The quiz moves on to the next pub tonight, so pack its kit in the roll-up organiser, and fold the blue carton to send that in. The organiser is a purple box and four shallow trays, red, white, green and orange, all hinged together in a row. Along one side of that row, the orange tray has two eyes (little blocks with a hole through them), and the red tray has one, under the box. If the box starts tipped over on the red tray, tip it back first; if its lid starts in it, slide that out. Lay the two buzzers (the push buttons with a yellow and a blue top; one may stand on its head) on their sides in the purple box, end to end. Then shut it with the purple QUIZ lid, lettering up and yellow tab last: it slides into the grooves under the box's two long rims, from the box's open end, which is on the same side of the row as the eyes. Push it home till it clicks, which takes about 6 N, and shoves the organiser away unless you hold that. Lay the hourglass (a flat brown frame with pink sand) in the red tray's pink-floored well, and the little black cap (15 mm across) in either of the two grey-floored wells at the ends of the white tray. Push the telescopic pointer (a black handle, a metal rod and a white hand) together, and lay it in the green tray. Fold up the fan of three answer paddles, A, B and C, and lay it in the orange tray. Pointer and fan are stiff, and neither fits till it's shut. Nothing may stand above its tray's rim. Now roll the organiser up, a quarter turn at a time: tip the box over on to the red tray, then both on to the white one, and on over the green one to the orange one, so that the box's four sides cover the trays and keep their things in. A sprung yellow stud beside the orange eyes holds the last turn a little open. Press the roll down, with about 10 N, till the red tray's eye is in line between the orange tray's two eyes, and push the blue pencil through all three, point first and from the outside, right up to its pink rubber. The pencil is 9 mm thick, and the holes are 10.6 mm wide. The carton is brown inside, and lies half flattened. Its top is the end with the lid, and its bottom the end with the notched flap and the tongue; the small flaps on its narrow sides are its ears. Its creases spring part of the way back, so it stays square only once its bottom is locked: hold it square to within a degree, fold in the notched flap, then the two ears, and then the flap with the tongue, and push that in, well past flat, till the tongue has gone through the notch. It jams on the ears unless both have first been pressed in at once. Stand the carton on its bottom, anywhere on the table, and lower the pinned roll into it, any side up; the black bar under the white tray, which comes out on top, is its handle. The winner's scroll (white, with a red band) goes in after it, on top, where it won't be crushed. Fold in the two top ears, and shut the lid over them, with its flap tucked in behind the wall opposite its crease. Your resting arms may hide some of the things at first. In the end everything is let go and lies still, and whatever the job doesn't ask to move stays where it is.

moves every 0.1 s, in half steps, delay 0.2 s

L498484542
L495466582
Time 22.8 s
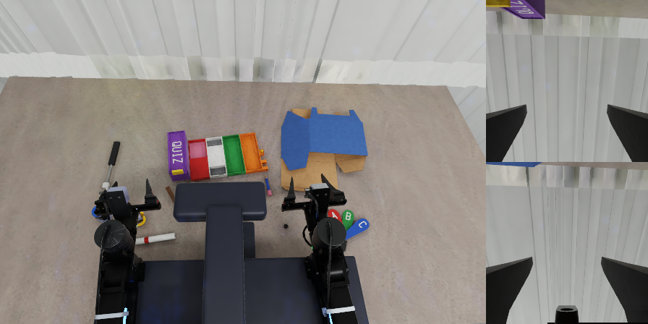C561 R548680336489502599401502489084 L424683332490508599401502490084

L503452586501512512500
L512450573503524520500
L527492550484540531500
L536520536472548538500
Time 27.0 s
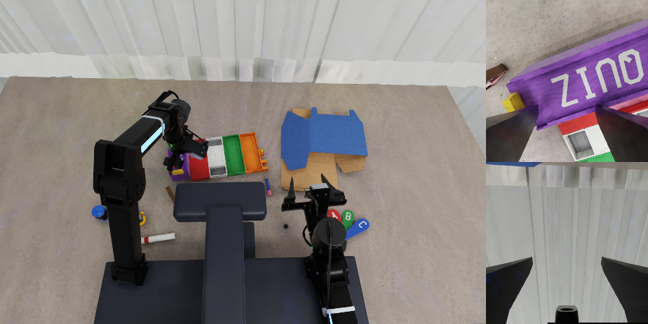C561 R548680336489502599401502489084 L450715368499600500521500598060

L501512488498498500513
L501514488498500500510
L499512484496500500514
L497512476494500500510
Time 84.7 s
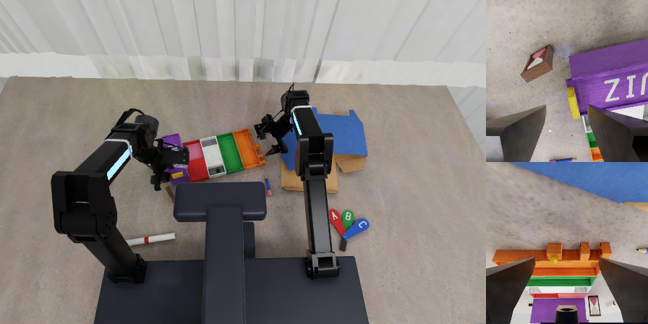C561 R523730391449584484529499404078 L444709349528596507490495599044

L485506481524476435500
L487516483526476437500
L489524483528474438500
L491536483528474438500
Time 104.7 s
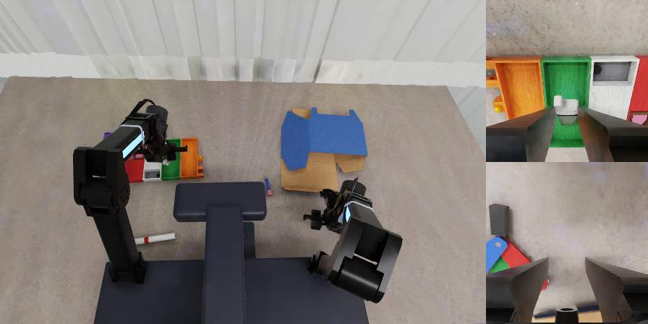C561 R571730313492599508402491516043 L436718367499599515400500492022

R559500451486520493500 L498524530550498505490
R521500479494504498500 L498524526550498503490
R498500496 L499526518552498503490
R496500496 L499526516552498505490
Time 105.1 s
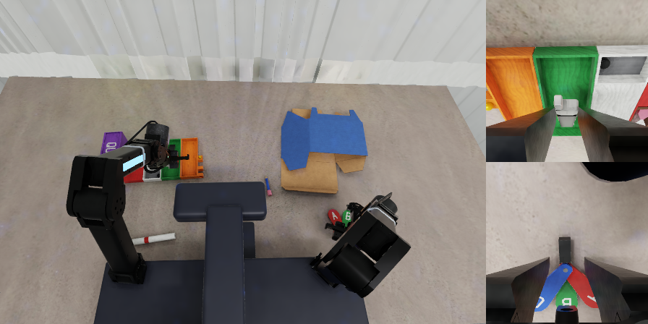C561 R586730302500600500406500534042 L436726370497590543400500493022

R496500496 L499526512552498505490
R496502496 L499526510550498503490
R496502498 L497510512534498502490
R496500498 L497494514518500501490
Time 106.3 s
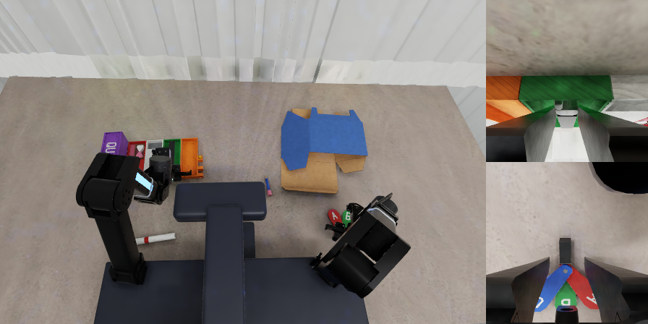C561 R586730301500600500406500533042 L436734370494569572400500492022

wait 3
R500516500 L500500500500500500514
R500532500 L500500500500502500510
R502540500 L503464486500502500509
R506538504 L508430470498504500500
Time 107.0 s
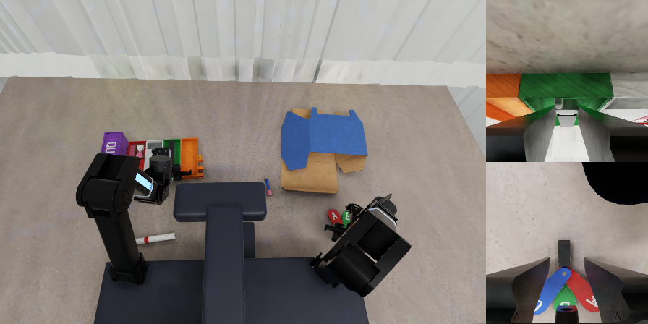C561 R585733300498600498406499533042 L436733371494569573400500492031

R506524504500502496460 L533432478496528502506
R506510504500502498460 L557460485490550503506
R499502510500482498472 L577478491488566505513
R495500514500460498485 L582472495490572505510
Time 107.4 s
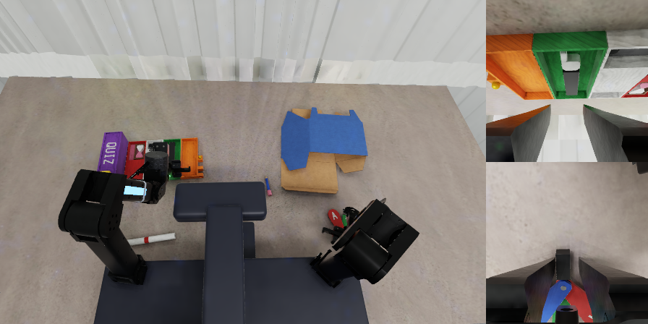C561 R585737301499600499406499534016 L440721369502568573400498505036

R491500519502446500485 L584470495490574505517
R491500519502444500485 L585470493490576503512
R491500521502444500490 L585472489490576503518
R491500523502444500490 L585474487490574503512
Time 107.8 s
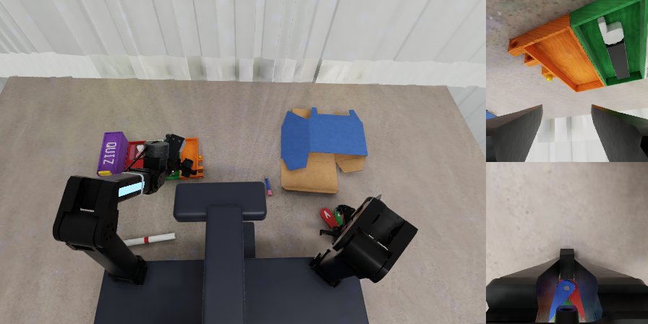C561 R584737303499600498400500508016 L454713370530571563411496546057

R491500523502444500490 L585474485488574503516
R491500523502444500490 L583472485488576503510
R491500523502444500490 L581472483488576503512
R491498523502444500490 L581474479488574503507
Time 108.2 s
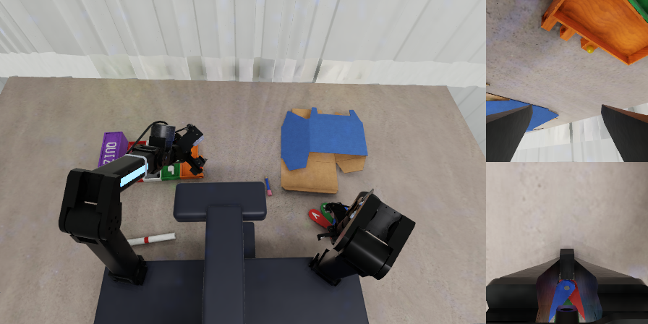C561 R581737307500600498403499474016 L469707371551575542440496580077

R491498521500444500490 L551486477490548501500
R489500521500444502490 L521500477492524498500
R489500519500444502490 L503506484492508498500
R489500519502444502490 L505502490494504496500
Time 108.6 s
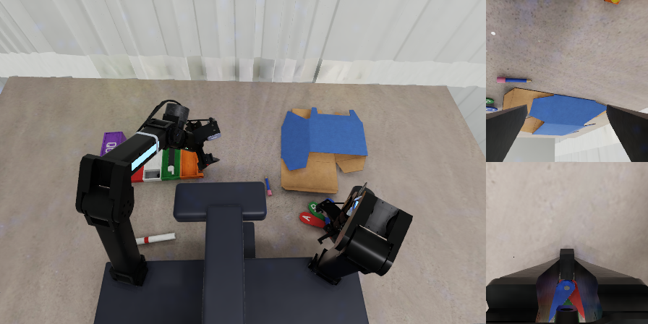C561 R580737310500600499415500447016 L479703370559577523467497594083

R489500519502444502490 L507500490494502496500
R487500521500444502490 L507500490494502496500
R489498515509462513514 L504500492
R494498508517482525500 L502500496
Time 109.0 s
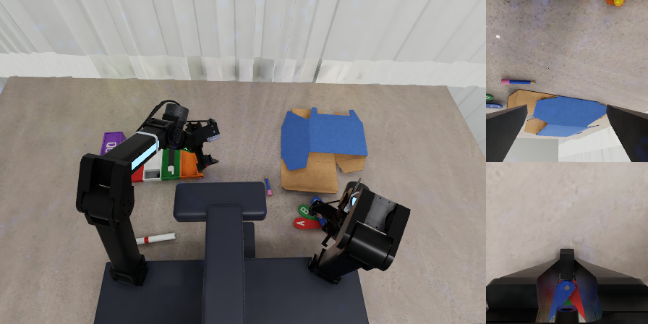C561 R578737314500600499441499420016 L479703369560577521469499595083

R494498504522494535506
R490498503524494537500
R488498505526494540500
R488498505526494542500
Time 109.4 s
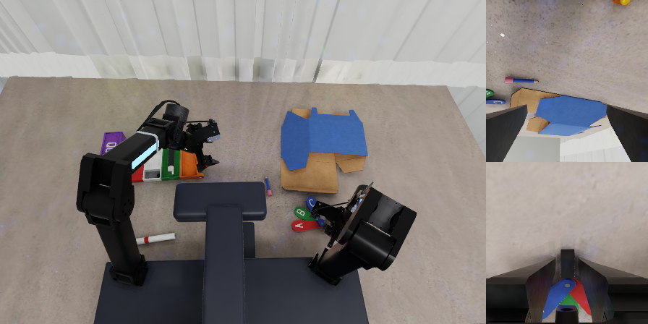C561 R578737314486599509445499416026 L479703369561577520469500595083

R488496505527496544500
R488494503527496544500
R486494503527496544500
R484494503527496544500
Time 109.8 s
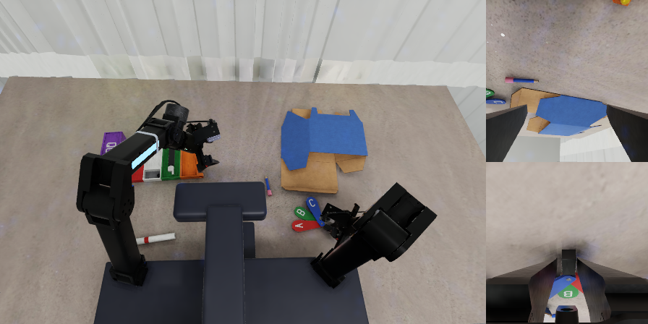C561 R577737315462590523445499416024 L479703369561577520469500595083

R484494501529496544500
R486494501529496544500
R486494499518496527476
R488494497507496512476
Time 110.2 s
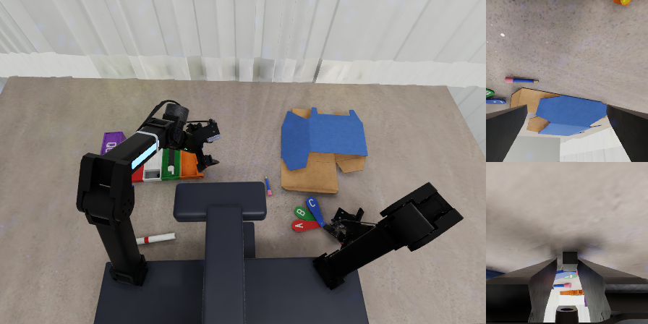C561 R577737316438569539446499416024 L479703369561577520469500595083

R490494497502498506485
R488494497500498506485
R486494497500500506485
R478460503500498506490
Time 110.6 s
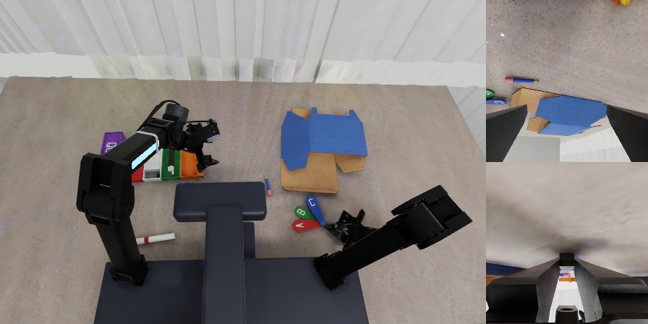C561 R577737316436566540447501415016 L479703369561577520469500595083

R473424510500494506490
R444432535500486506490
R415458553498480506490
R402476564498476504490
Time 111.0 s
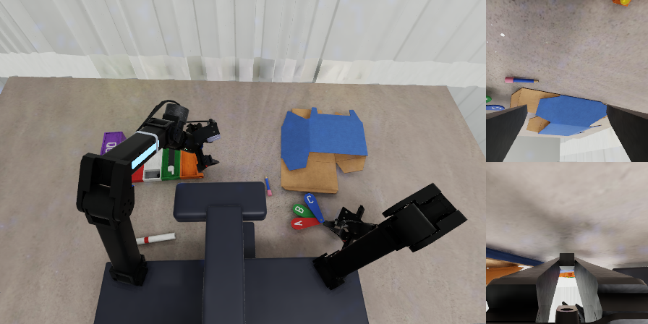C561 R572728318434565536452501412016 L479703369561577520469500595083

R408480569500478502490
R410482571502478502490
R408480573502478502490
R409478575502478502490
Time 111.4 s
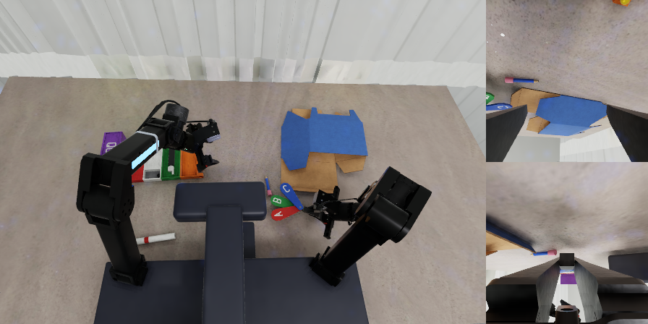C561 R553724329427565521471499404016 L479703369561577520469500595083

R407478575502478504490
R405478575500478504490
R404478572500478504490
R404478572502476504490
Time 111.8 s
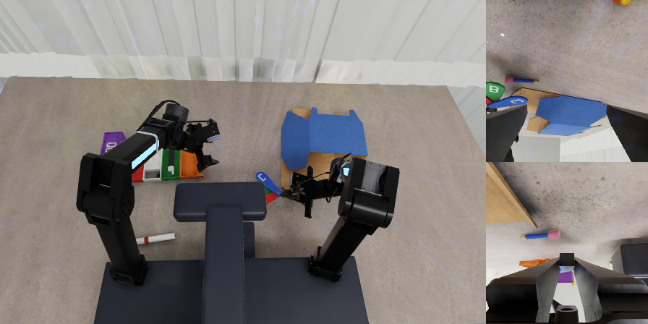C561 R538721341425566510486499401016 L479703369561577520469500595083

R404478570502476504490
R404478568500476504490
R402478566498474504490
R402478564498474504490
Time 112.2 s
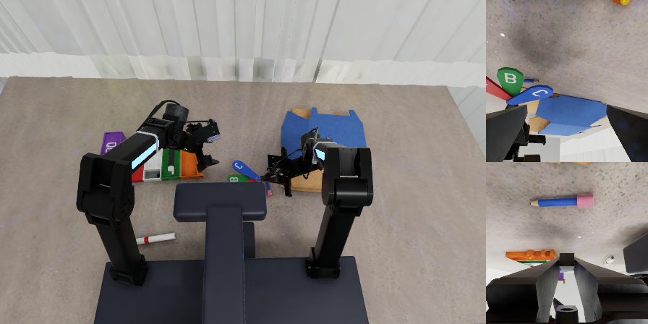C561 R518718356425566496506500400016 L479703369561577520469500595083

R402480562498474504490
R402480560498474504490
R402480560498472504490
R440486532498482504490
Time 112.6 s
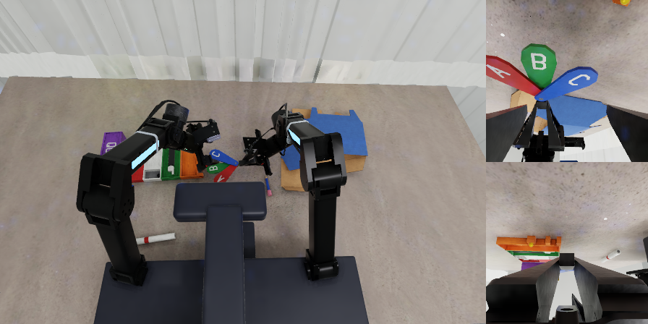C561 R502715367426566484521500402016 L479703369561577520469500595083

R478496507496492504490
hold
R500500506
R496498504
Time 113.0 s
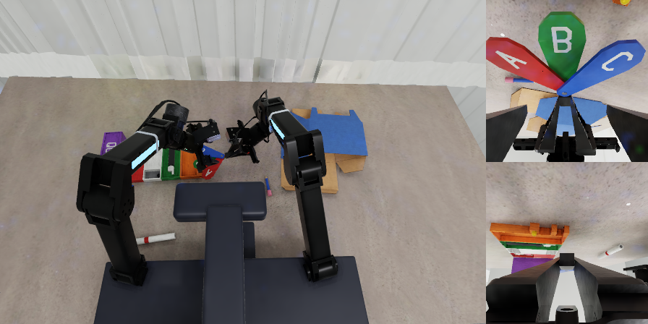C561 R492713372428565475532498405016 L479703369561577520469500595083

R494498504
R496500504
R496500504
hold
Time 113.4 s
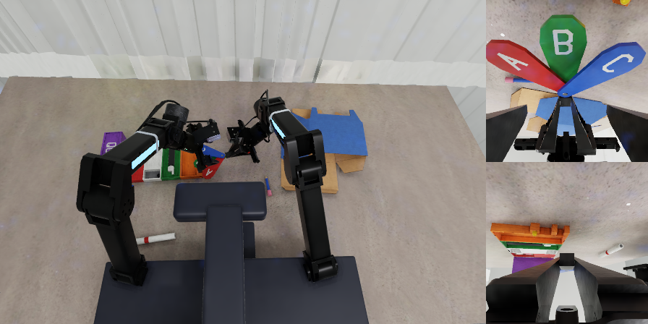C561 R492713372428564475532499405016 L479703369561577520469500595083

hold
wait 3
L524520507502500500500
L545538515504500502500
L537532512
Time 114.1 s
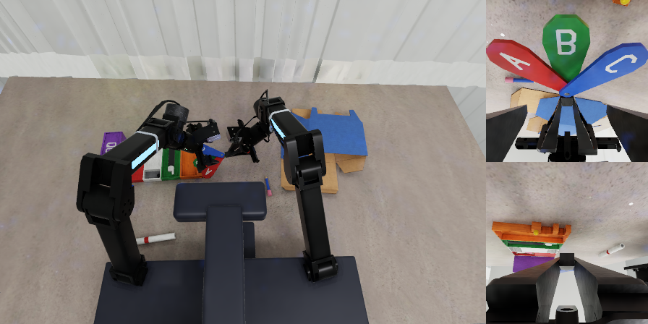C561 R492713373427564475532499405016 L480704369561577520469500595083

L514514507
L496500508
L494502506
L496502504
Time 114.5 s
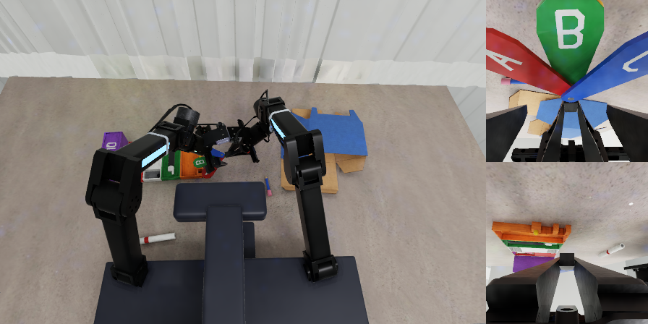C561 R492713373427564475532499405016 L486708370561577520471499596083

L496502504
hold
hold
hold
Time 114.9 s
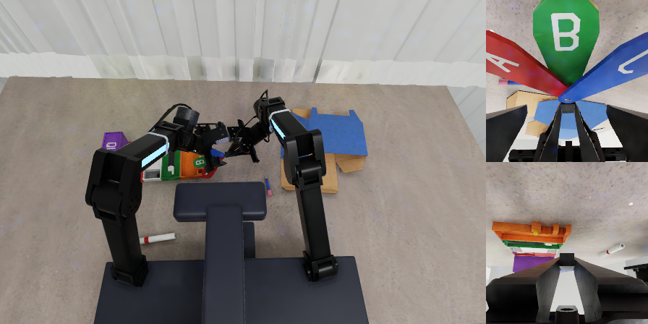C561 R492713373427564475532499405016 L485708371560577521470498595083

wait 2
L506506502507502486500
L510512503512502471500
L512520505510502473500
L512520507507502482500
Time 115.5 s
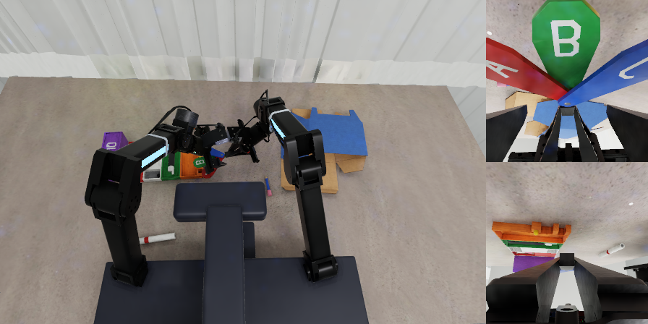C561 R491713373427564475532499405016 L485710370565573523469498595083

L494518498500502506500
L475512488491502523500
L459508484490500525500
L453508481495500518500
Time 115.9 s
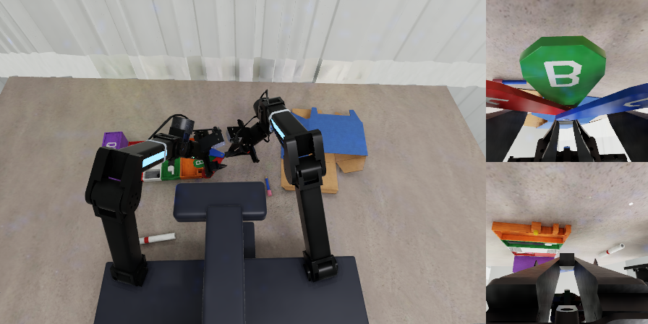C561 R491713373427564475532499405016 L484713371565572524469498595083

L459510482495502510489
R504500502 L461512484496500508489
R504500502 L465512484496500506486
R504498502 L469510484496500504491
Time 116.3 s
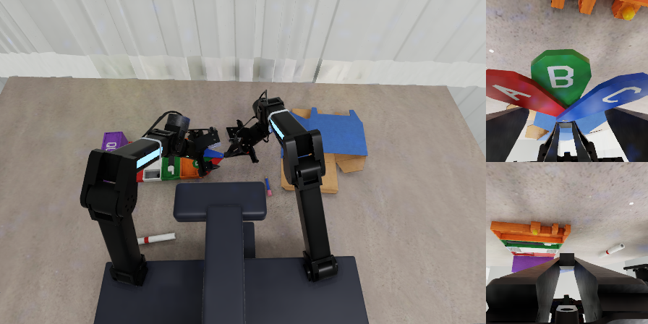C561 R491713373427564475532499405016 L479712369562576523469496595077

L477510489498500504495
L483508489498502504489
L485506491498502502490
L485504491498502502494
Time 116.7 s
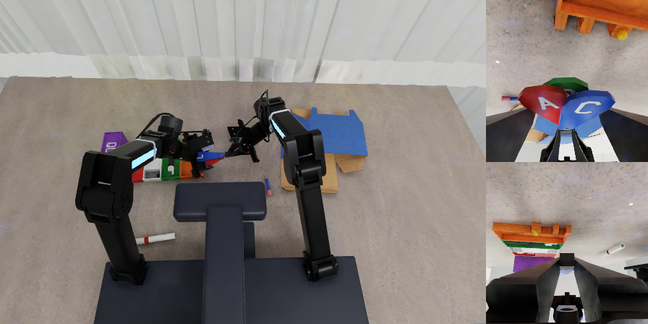C561 R492713373427564475531499405016 L474713368560576522469497595064

L485502489498500502489
L485500489498502500489
L488502491498502500494
L494502492498502500460
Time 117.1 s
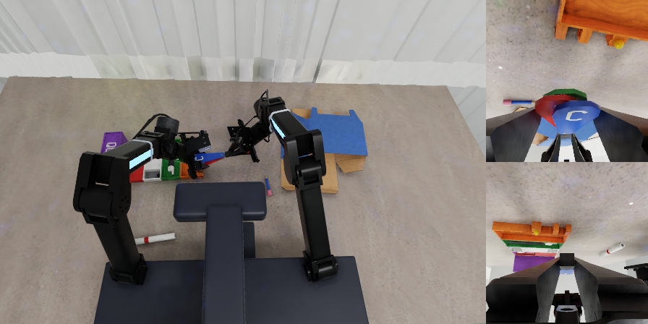C561 R492713373427564475531499405016 L471714367560577522469497595049

L498500494500502500460
L500500498500502500462
L500500498500502500462
L502500498500502500462
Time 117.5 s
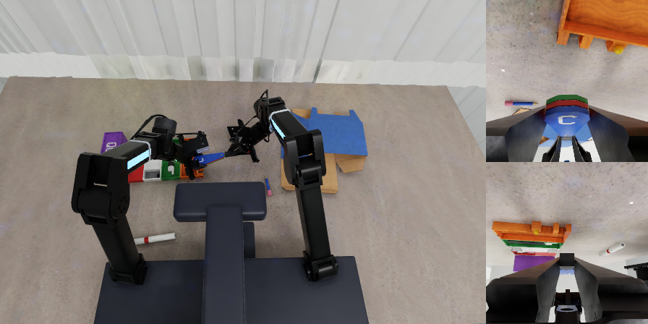C561 R491713373427564475531499405016 L470714366560577522468498595039

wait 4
R500502500502500498519
R500502500502500498519
R531476510502502498516
R561448518500504500500
R568464504494526492500 L492506506500480498490
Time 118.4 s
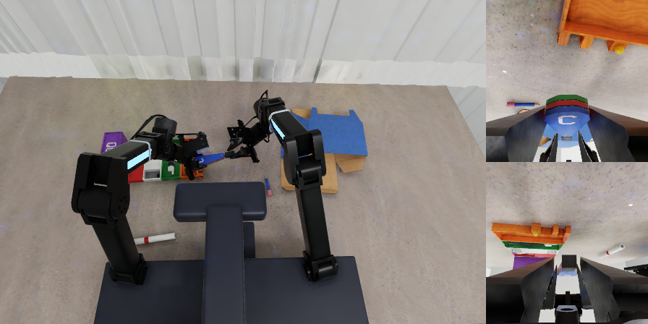C561 R492713373428564475532499405033 L470714365559578521470497595039

R553498479489544483500 L483512511500462498490
R532524470487556479500 L477514517500448498490
R529530476489564477500 L476512525502442498490
R533532480489568477500 L474512525502442498490
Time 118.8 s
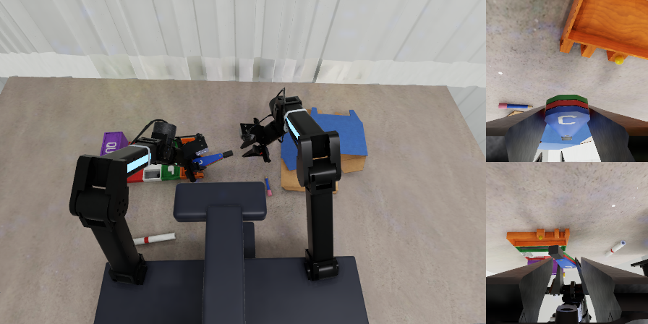C561 R503709371429568485514493401034 L468716365557578528458498591039

R533530480489570477500 L474512525502442498490
R533530480489570477500 L472510524502442498490
R533528480489570477500 L472510524504442498490
R535528480489570477500 L471508524504440498490
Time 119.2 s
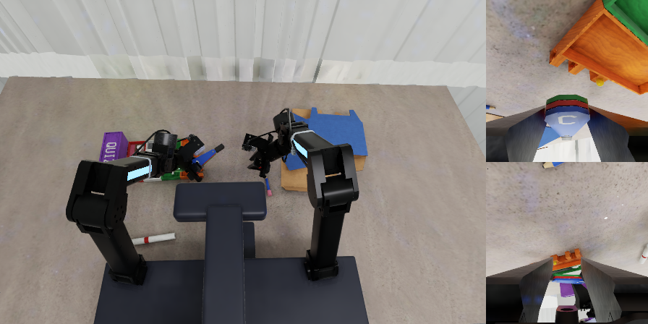C561 R511716362441580508468485406034 L464721368542578546428499569039

R537528478489570477500 L471508524504440498490
R537528476491570477500 L471508524504440498490
R538528474491570477500 L469512522504440498490
R538526474491570477500 L467514520504440498490
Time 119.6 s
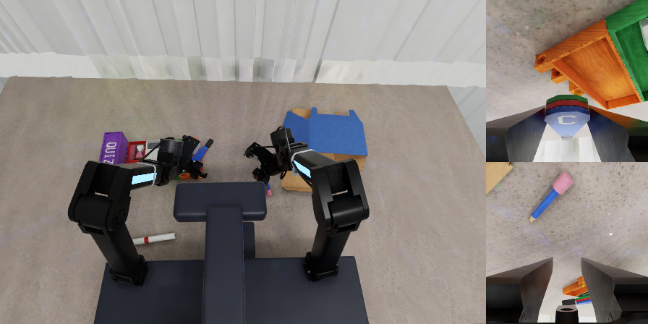C561 R517721357458589520435486425034 L460723370527578556411499545039

R540526474491572477500 L467512520504440498490
R542526474491572477500 L465510518504440498490
R542526472491570477500 L465510520506438498490
R529516484497546486500 L473504514506458500490
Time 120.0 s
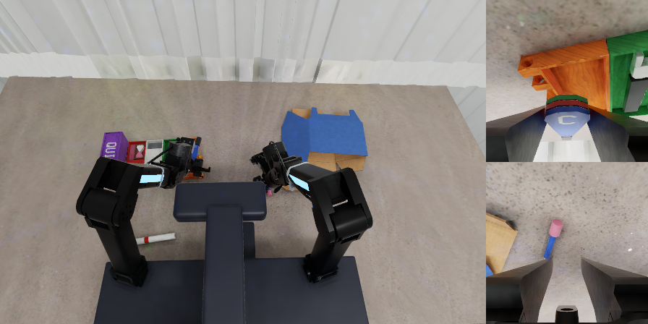C561 R523727349482595524409494459034 L456727372508579561401499513039

R514506495500524494500 L481498509504478500490
R504500504504508498500 L490492507504490500490
R504498506504504498500 L490492507504492502490
R504498508 L490494505504494502490
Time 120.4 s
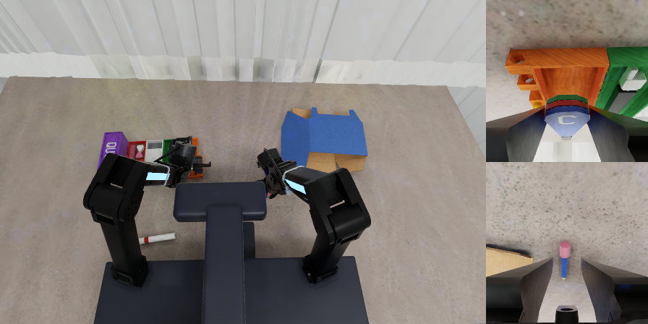C561 R527730346495597523402499481034 L453729373496578562400500494039

R504498508 L490494505504494502490
R502498506 L494494504504496502490
R500498504 L496496504
L498498502
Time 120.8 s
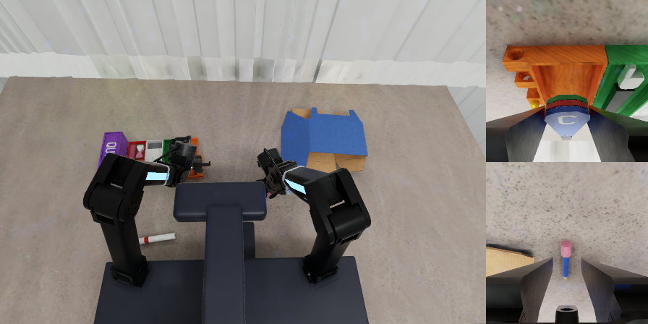C561 R528730346496597524402500482034 L452728374495578562400500492039

hold
hold
hold
L500512500
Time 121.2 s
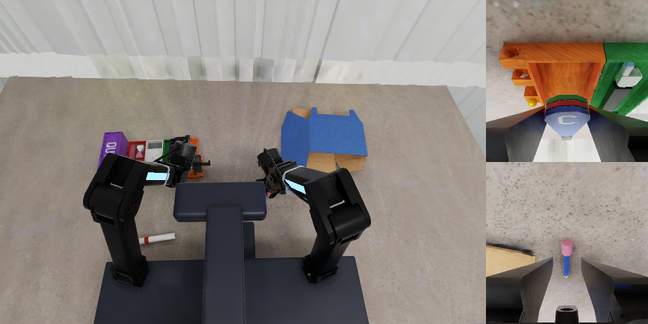C561 R528730347496597525401501483034 L452728374494577563400499491039

L500522500
L500526498
L500518498
L500512500
L500514500
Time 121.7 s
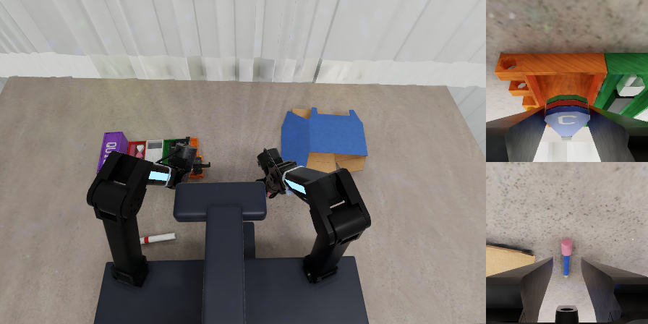C561 R528730347496597525401501483034 L452731374494577563400499491039

L500520498
L500520498
L500520500
L500512500
